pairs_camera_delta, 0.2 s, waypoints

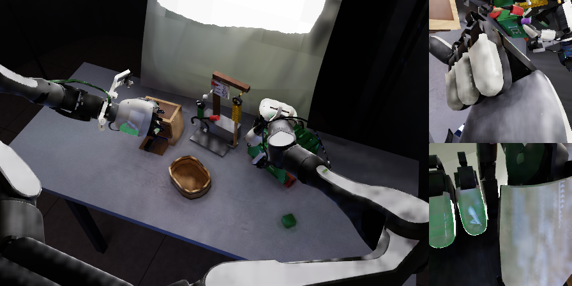R 99 -23 981, -63 19 75, -46 69 -56, 15, tips 31 92 75, 35 55 79, 26 77 6, 42 73 -5, 58 70 -17. L -185 -61 1048, 14 28 95, 93 28 -22, 17, tips 19 -90 71, 21 -50 85, 10 -74 11, 26 -74 1, 43 -74 -10. Camera 880, 0 -63 -77

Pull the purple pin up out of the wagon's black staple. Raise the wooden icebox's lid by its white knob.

R: position x=+0 y=-4 z=-5 rotation rx=+0.0 ry=+0.1 rz=+0.1 grip=-15 index index_x=+0 index_y=+0 index_z=+0 | L: position x=+1 y=-10 z=-8 rotation rx=-0.1 ry=-0.1 rz=+0.0 grip=-17
